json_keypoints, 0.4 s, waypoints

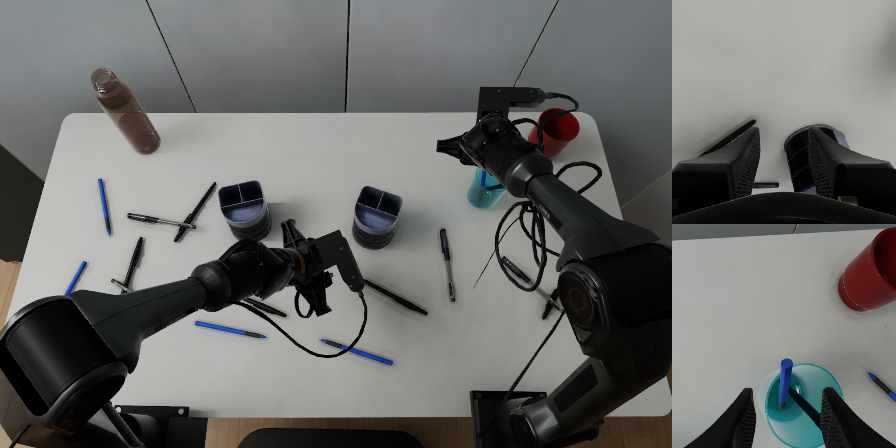R 444 -294 168, 44 -32 -84, -25 -94 23, 36. L 268 7 86, 30 -35 -89, 92 35 17, 35. Camera 11 -8 863, 40 -1 -92, -3 -100 0
{"right": {"points": [390.6, -255.1, 268.2, 450.4, -267.5, 161.2, 436.7, -320.0, 174.2]}, "left": {"points": [232.1, 48.8, 192.1, 293.0, 16.2, 90.2, 242.5, -2.9, 80.9]}}

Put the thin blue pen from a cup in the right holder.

{"right": {"points": [396.4, -260.9, 266.0, 459.0, -272.3, 160.8, 445.4, -323.5, 172.1]}, "left": {"points": [195.6, 77.5, 199.4, 238.0, 74.3, 84.0, 184.5, 74.3, 76.9]}}
